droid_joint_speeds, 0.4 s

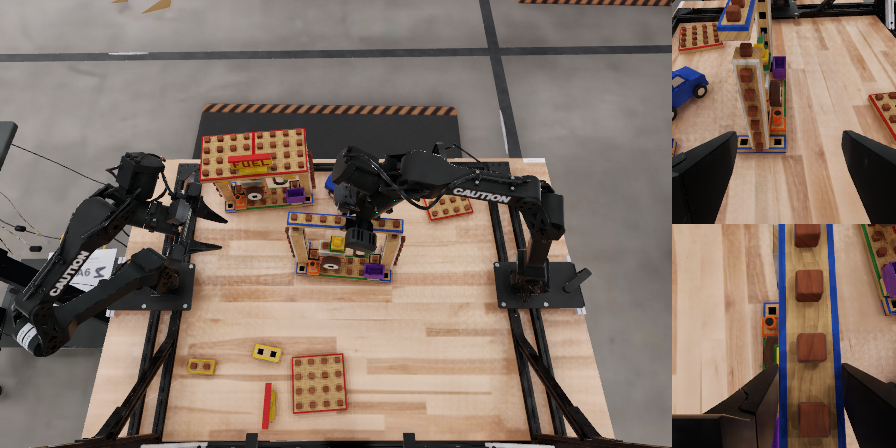R joints -10 108 109 -62 -3 -5, 78 -5 252, 3 50 -87, 100 -9 -1, 31. L joints 57 33 43 -59 51 42, 48 269 256, -7 -87 -49, -100 8 -1, 55. Camera -296 6 1050, 42 1 -91, 0 -100 -1

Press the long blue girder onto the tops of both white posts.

[0.06, -0.03, -0.10, 0.07, 0.03, 0.05, 0.78, 0.00, 0.00, 0.00, 0.00, 0.00, 0.00, 0.30]
